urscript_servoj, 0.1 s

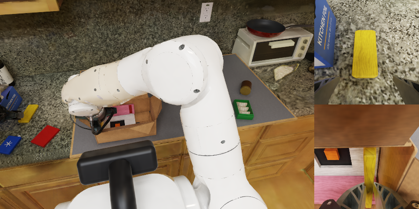R joints 59 -99 -44 -97 26 -7 41, 464 87 139, 51 2 -86, 0 100 2, 10. L joints -29 -29 55 -61 -97 30 -26, 605 478 72, 63 -14 -77, -21 -98 1, 71. Camera -118 -31 735, 71 -14 -69, -19 -98 0
servoj([1.0335, -1.7345, -0.7738, -1.6914, 0.4537, -0.1241, 0.7194]) # right
rq_move(226) # right
servoj([-0.5149, -0.5130, 0.9550, -1.0654, -1.6861, 0.5178, -0.4461]) # left
rq_move(41) # left

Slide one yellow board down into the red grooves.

servoj([1.0115, -1.7270, -0.7686, -1.6970, 0.4417, -0.1069, 0.7222]) # right
rq_move(255) # right
rq_move(39) # left
